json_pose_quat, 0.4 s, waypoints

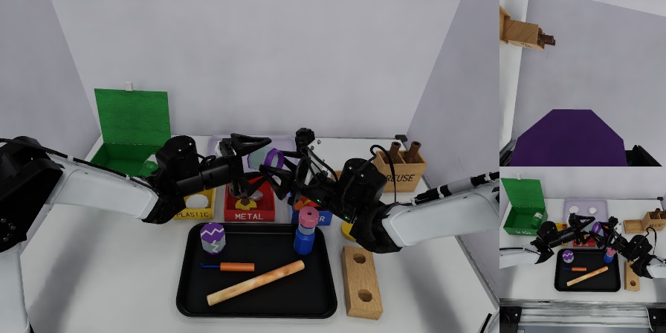R 334 -42 249, 62 78 7, -79 62 4, 56. L 344 -27 253, 38 -92 5, 13 11 99, 77. Camera -169 5 677, 75 0 -66, 1 -100 1
{"right": {"position": [0.334, -0.042, 0.249], "rotation": [0.650, -0.286, 0.620, 0.333], "gripper": 0.056}, "left": {"position": [0.344, -0.027, 0.253], "rotation": [0.720, 0.663, 0.189, 0.082], "gripper": 0.077}}

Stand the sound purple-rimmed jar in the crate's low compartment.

{"right": {"position": [0.334, -0.044, 0.254], "rotation": [0.656, -0.278, 0.613, 0.341], "gripper": 0.016}, "left": {"position": [0.346, -0.025, 0.251], "rotation": [0.719, 0.664, 0.191, 0.084], "gripper": 0.078}}
